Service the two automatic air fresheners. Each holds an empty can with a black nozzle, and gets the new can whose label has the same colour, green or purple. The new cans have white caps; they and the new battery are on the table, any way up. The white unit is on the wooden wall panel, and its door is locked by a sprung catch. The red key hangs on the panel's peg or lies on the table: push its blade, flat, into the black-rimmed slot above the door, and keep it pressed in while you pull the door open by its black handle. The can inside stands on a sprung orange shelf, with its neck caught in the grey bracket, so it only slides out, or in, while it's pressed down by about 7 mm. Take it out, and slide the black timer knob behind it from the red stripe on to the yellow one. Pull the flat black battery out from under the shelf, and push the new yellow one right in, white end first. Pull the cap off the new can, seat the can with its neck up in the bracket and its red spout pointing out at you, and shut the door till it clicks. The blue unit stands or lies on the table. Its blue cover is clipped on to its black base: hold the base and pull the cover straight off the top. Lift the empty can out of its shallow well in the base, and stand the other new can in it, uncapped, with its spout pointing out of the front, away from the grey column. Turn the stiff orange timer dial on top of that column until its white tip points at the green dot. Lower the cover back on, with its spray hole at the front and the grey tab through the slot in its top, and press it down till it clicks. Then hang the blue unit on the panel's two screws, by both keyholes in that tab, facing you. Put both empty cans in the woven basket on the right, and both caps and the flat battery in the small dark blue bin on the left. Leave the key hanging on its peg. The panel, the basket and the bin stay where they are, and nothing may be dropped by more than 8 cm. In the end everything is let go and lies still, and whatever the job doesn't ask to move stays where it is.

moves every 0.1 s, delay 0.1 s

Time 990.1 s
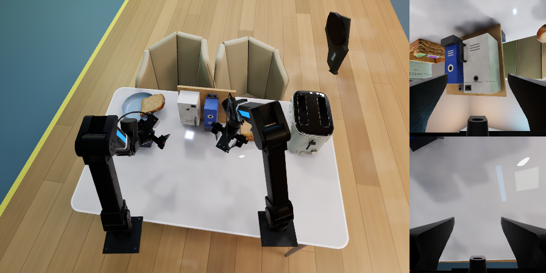C558 R519737389477597496586518453070 L450726399552554566424495564083

hold
hold
hold
hold
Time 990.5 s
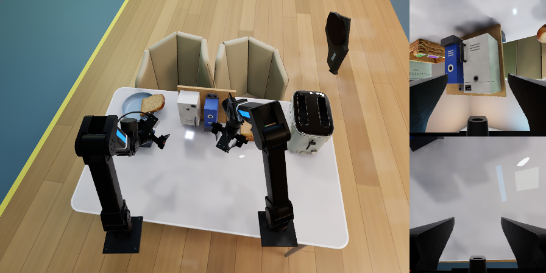C558 R519737389477597496586518453070 L450726399552554566423495564083

hold
hold
hold
hold
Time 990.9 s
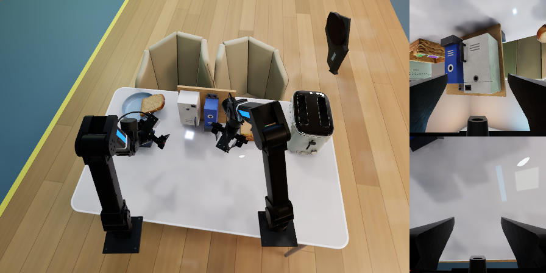C558 R519737389477597496586518453070 L449726399552554566423495564083

done
